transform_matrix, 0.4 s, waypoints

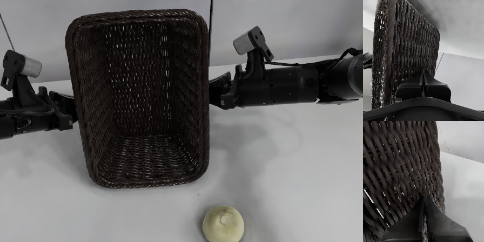R 483 -102 118, 36 88 -30, 75 -47 -47, 0. L 496 74 107, 34 -88 -34, 79 46 -41, 0. Camera 5 11 613, 64 -12 -76, -18 -98 0
right matrix: 0.550 0.752 0.363 0.483 0.053 -0.465 0.884 -0.102 0.833 -0.467 -0.295 0.118; gripper: 0.000
left matrix: -0.516 0.786 0.340 0.496 0.128 0.463 -0.877 0.074 -0.847 -0.409 -0.340 0.107; gripper: 0.000

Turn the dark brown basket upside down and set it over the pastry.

right matrix: 0.548 0.763 0.343 0.477 0.065 -0.448 0.892 -0.092 0.834 -0.466 -0.295 0.118
left matrix: -0.506 0.807 0.305 0.488 0.110 0.411 -0.905 0.054 -0.855 -0.424 -0.297 0.127
